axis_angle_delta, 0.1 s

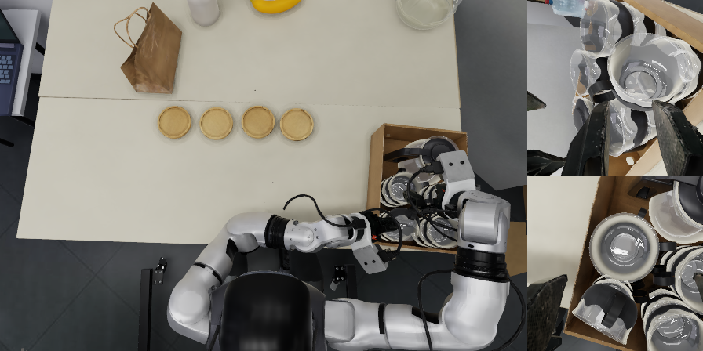R 242 -322 210, 34 11 -93, 19 -98 -4, 82. L 170 -256 172, 8 -83 -56, -28 52 -81, 26. Camera 142 1 896, 18 2 -98, 3 -100 -1

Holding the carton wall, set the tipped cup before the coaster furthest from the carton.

right position: 0.5 -0.1 0.8; rotation: -0.08 -0.96 -0.27 1.7
left position: 0.3 -0.1 0.4; rotation: -0.78 0.13 0.62 0.7; gripper: 2.6
